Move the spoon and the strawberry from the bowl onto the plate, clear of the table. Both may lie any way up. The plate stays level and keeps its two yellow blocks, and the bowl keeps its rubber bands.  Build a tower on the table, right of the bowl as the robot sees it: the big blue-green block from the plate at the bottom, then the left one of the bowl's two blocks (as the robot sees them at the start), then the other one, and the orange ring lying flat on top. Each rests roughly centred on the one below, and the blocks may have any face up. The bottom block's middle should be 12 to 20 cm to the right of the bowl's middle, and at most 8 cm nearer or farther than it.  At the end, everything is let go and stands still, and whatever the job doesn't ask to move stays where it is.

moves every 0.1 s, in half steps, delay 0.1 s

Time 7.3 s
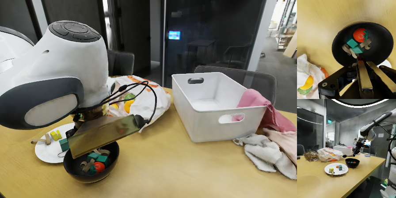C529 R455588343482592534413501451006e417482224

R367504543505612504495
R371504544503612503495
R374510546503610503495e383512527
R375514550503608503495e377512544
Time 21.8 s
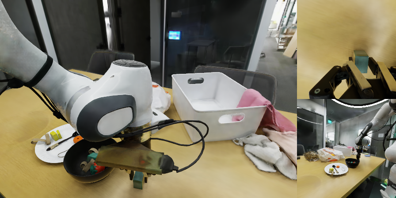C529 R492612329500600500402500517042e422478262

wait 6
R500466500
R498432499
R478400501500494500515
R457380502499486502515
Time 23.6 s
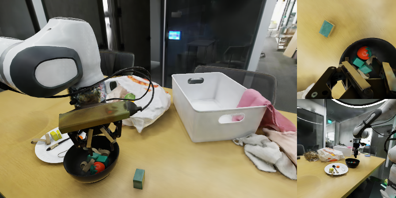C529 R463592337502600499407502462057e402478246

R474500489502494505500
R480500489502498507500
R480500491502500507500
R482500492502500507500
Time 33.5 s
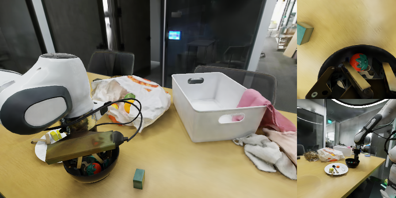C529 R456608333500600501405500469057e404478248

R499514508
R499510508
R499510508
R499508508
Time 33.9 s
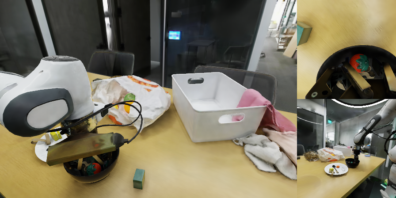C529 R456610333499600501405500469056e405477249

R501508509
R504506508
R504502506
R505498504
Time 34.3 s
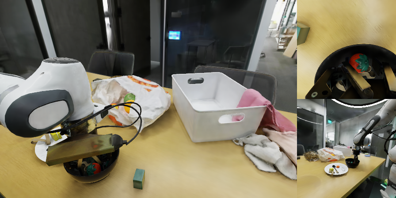C529 R455611334499600500404499471056e406477251

R503498503
hold
hold
hold
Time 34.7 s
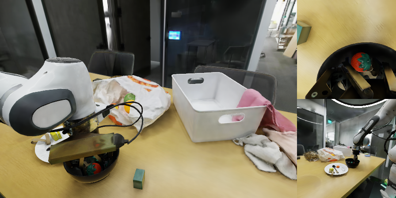C529 R456611335499600500404499471056e407477252

hold
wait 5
R499498497498500499460
R499498497498500499460
R499498497500500500460
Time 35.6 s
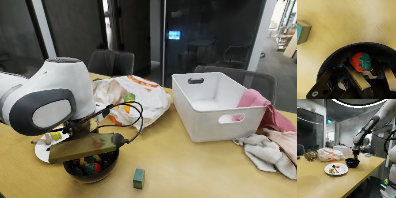C529 R456611335500600500404500471048e407477252

R499498497500500500460
R499498497500500500462
R499498497500500500462
R499498497500500500462
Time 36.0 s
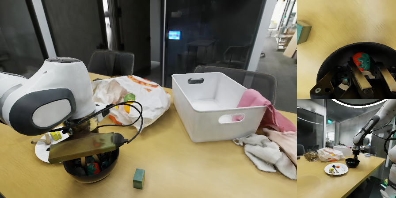C529 R456611335500600500404500471039e407477252

hold
hold
hold
hold
R500468500
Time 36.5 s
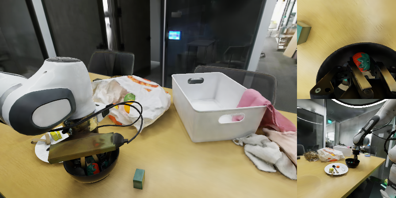C529 R456611334500600499404499471039e406477251

R500436500
R499402502
R498378506
R469384523504504499490
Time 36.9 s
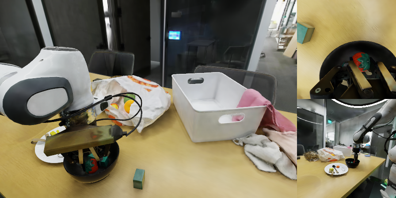C529 R456603334500600498404499471039e403478247

R440398541504508501490
R395438565504514501490
R365472585503520503490
R349496594501522503490
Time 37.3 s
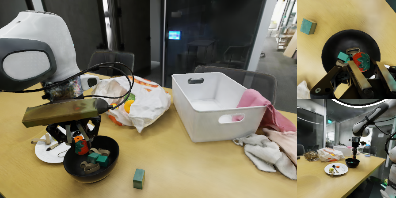C529 R448589339502600499403502475039e396480240

R344508599501524504490
R355522596500524506490
R364534595501526509490
R399562579501518511490
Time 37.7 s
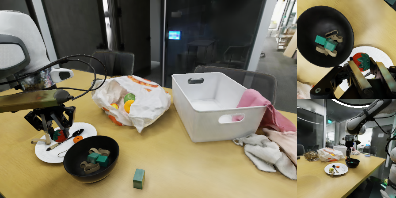C529 R426589350505600499401505486039e395480242

R429584566502512511490
R458600549502506511490
R479604535501504509490
R493590525502502507490
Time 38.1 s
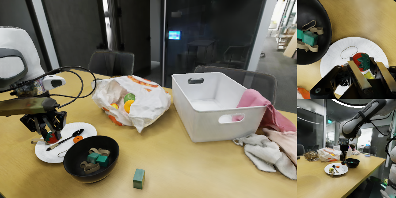C529 R416598356503600499400503492038e399479251

R497576520502500505490
R498556518
R496542518
R497532516
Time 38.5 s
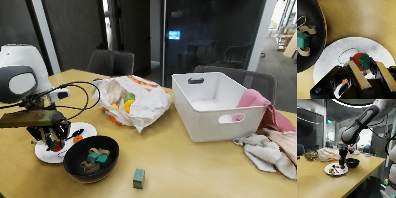C529 R416608357501600498400501493038e404478259

R495528515
R497522514
R497518514
R498516512
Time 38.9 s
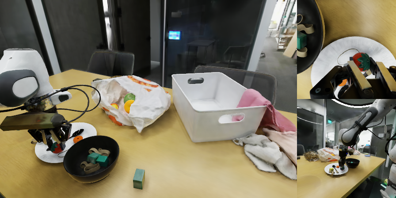C529 R415610357501600498400501493038e406478261

R498514512
R498514512
R498514512
R499512510
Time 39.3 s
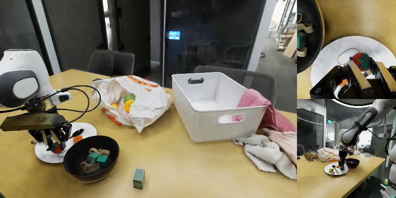C529 R415610358501600499400501492038e406478262

R498508506
R499504504
hold
hold
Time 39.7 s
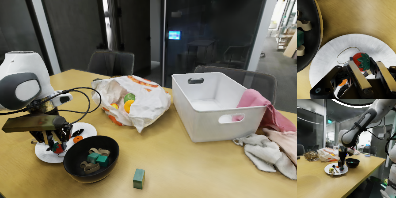C529 R415612359500600500400500493038e407478263

hold
R500500500499500502514
R500500500499500502513
R500500500499500502513
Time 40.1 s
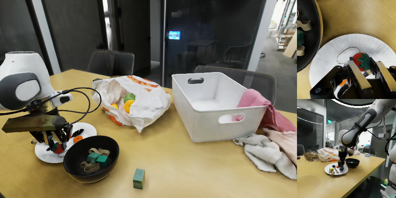C529 R415612359500600500400500493042e407478263

R500500500500500500507
hold
R499496502
R499496502
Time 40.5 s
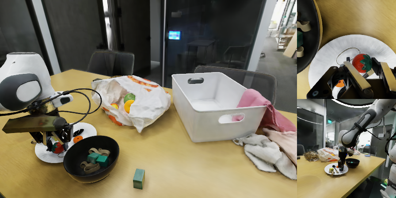C529 R415612359500600500400500493052e408478263

R499496502
R499496502
R499496502
R499496502
R500464500
R500434500
R504398495
R508374490
R541382474499510502500
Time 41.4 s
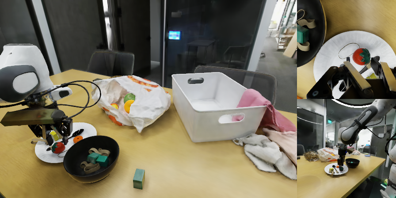C529 R416605361501600500400501494052e405478259

R573402460499522504500
R610444445499532504500
R632480435498538506500
R635506434498540506500
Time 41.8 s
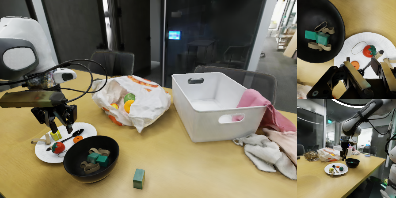C529 R428591357503600501400503506052e400478251

R629518432497538508500
R602518444498530506500
R578514457499524504500
R543510473499512502500
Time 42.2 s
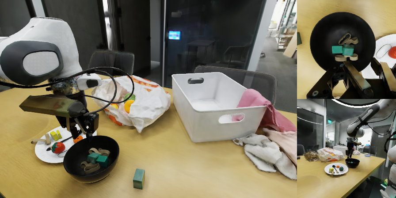C529 R447592349500600500403501526052e400478251

R520508484
R506506489
R503506492
R503506492
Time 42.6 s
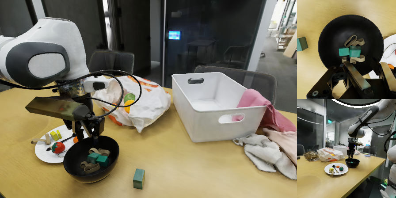C529 R450592348500600500405500530052e400478251

R503506492
R502504494
R501502496
hold
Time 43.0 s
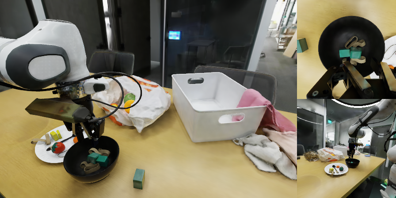C529 R451593347500600499405500530052e400478251

hold
hold
hold
hold
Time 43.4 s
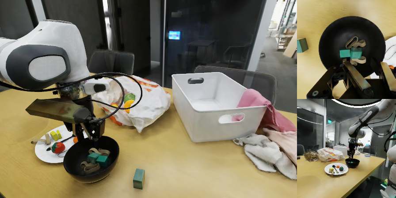C529 R451593347500600499405500530052e400478251

hold
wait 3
R501524498500502500500
R501550498500504500500
R501570498
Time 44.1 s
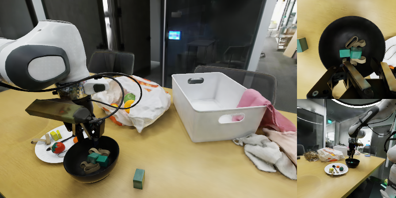C529 R451594347500600500404500530052e401478251

R497584501
R496574505
R497562509
R499544510499506502500
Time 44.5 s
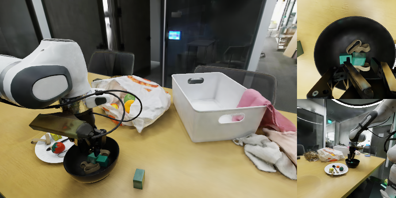C529 R451603345501600500404500529052e403478254

R499532510499508502500
R499522508497508501500
R499514508498508499500
R501510509498506499500
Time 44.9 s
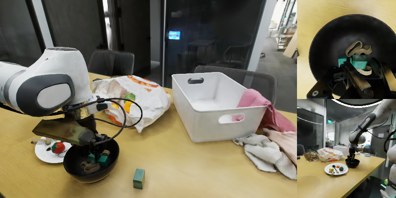C529 R451607345500600501404500529052e406478256

R501508509498506499500
R501510509497506501500
R499510508497506501500
R499508508
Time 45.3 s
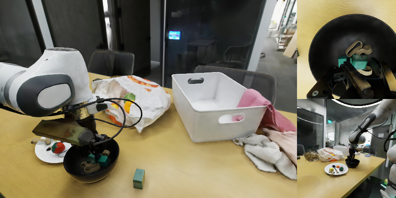C529 R451608345500600500404500530052e406478257

R501504509
R501500509
R502498507
R499498504
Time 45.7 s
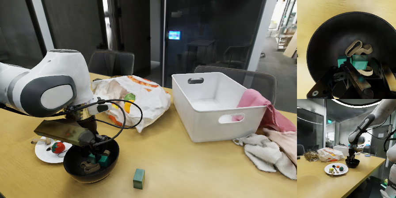C529 R451609346500600500405500531052e407478258

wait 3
R499498496
R499498496
R499498496
R499498496
R499498496
R499498496
R499498496500500500460
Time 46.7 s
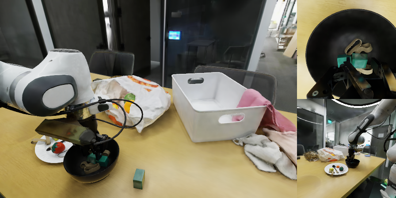C529 R451609347500600500405500531052e408477259

R499498497500500500460
R499498497500500500460
R499500496500500500462
R499502497500500500467
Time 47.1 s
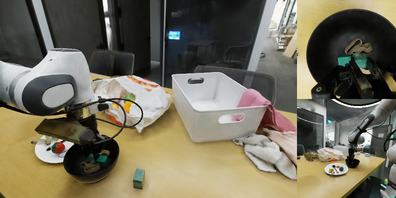C529 R451608347500600500405500531034e407477259

R499502497500500500467
R499502497500500500467
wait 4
R499468497
R499432497
R508396496
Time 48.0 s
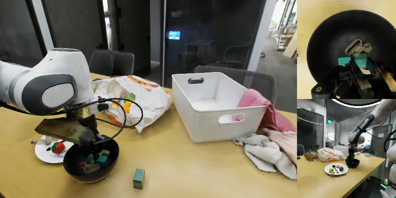C529 R451608346500600499405500532034e406478257

R515368501
R556382483522492493490
R596408467537484485490
R631446444547480480490
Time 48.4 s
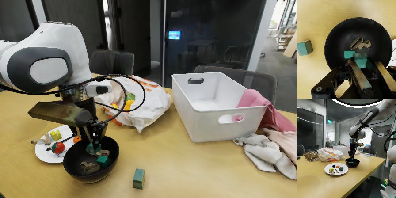C529 R456592344503600501405502532034e400478249

R650474431553478476490
R652504427551478475490
R647520430546480476490
R616538447534486482490
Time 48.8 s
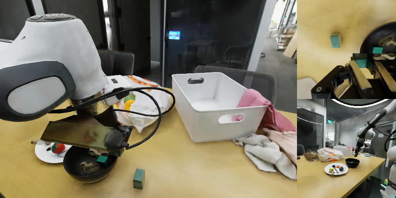C529 R478588334511596525403505524034e396480240

R588548465519490488490
R553538488509494492490
R534524505504494495490
R523510512504496495490
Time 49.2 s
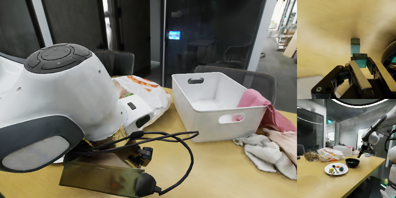C529 R489594326514593534403507521034e402479238

R521502513504496495490
R521498513504498495490
R520496511504498495490
R518498510
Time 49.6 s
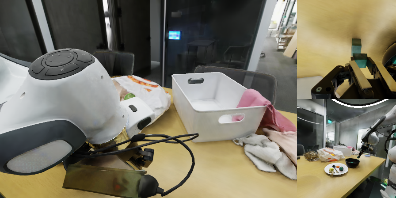C529 R490595327515592535402508520034e404479239

R513500506
R509500505
R505500504
hold
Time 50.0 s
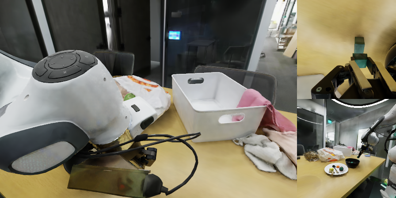C529 R492595328516592536402509519034e405478240

hold
hold
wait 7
R498514499501500504490
R498528499502500507490
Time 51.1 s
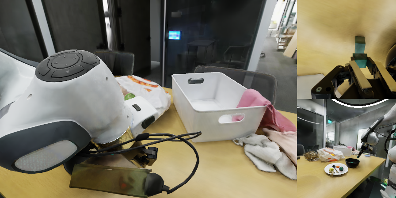C529 R492595328516592536402509519034e406478240

R498534499502500507490
R501538498
R503532499
R503526499
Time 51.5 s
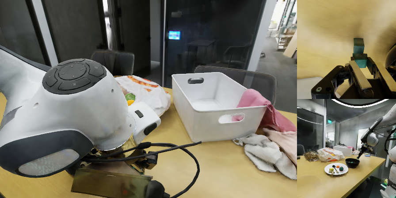C529 R492598328513592538402506520033e409478241

R503520499
R503516499
R501512498
R501508498
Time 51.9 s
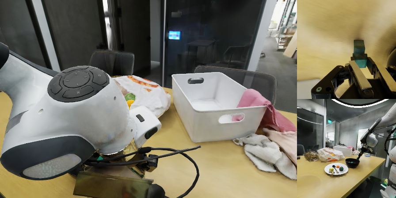C529 R492601328513592537402505520033e411477243

R501506498
R501506498
R501506498
R501506498
R501506498
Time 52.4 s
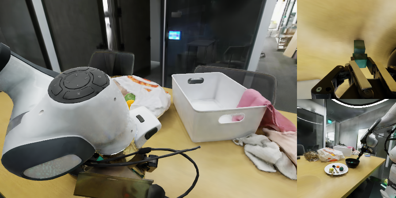C529 R492601328513592537402506520033e412477243

hold
hold
hold
hold
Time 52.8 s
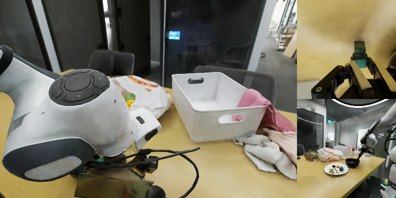C529 R492602328513592537402506520033e412477243

hold
R500498500500500500516
R500498500500500500516
R500498500500500500516
R500498500500500500509
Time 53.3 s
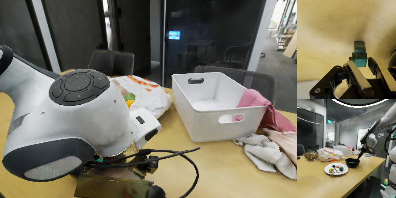C529 R492602328513592537402506520045e412477243

hold
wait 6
R496466494
R494432487
R458422505489502501500
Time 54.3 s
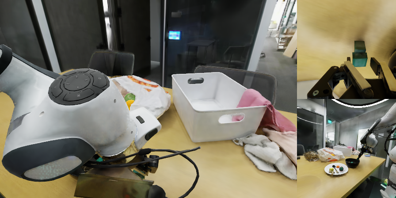C529 R492601328513592537402506519050e411478243

R423422520478506501500
R385452545466508501500
R365482560457512502500
R369502561453514501500
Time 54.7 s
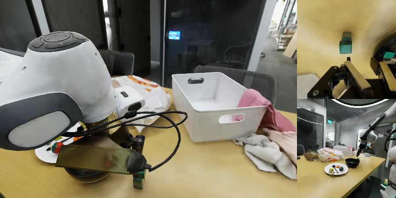C529 R481592333512595529402507518050e399479240

R380512560453514501500
R411510550461514502500
R436510544468512502500
R471510528478512501500
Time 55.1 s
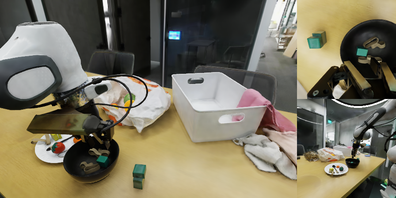C529 R461592342513599510402511519050e394480244

R493508514487510502500
R507506504491508501500
R509504499491508501500
R507502498492506499500
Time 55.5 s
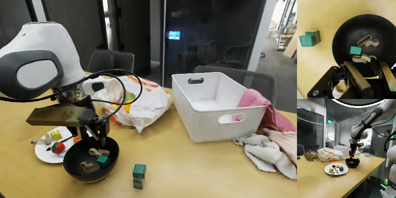C529 R458593345512599505403511520050e396479248

R505500498492506499500
R504500501494504500500
hold
hold
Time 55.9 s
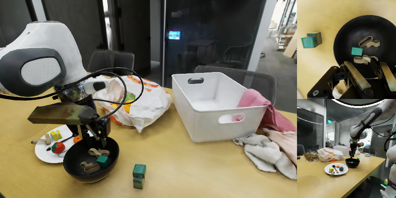C529 R458593345513599502403512522050e397479249

hold
hold
hold
hold
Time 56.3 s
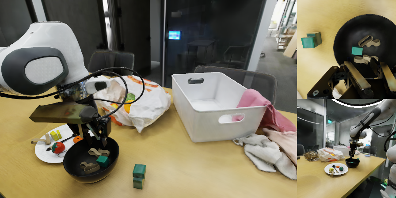C529 R459593345512599501403512522050e398479250

hold
R505528498502508501500
R510556497504514501500
R510582497504514501500
R510598497506510502500
R506588500504504501500
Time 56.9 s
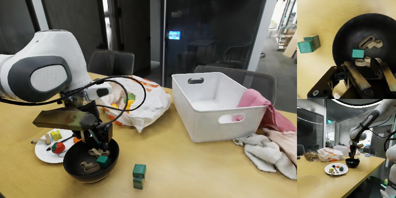C529 R459599345512599500405511528050e400478253

R504572501
R503550503
R501536503
R501522503505500498500
